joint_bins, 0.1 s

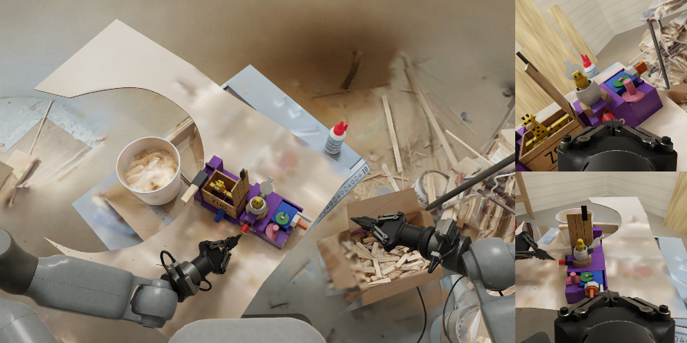R joints 48 -22 -81 116 57 -23 -53, 393 -288 185, 48 69 -54, 82 -57 0, 0. L joints 144 47 -66 -131 -54 4 -49, 395 -15 77, 65 -64 -40, -75 -46 -48, 0. Camera 70 -43 1113, 44 -2 -90, -3 -100 1

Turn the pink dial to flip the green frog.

128 128 128 128 128 128 128 0 105 138 117 137 103 138 171 83
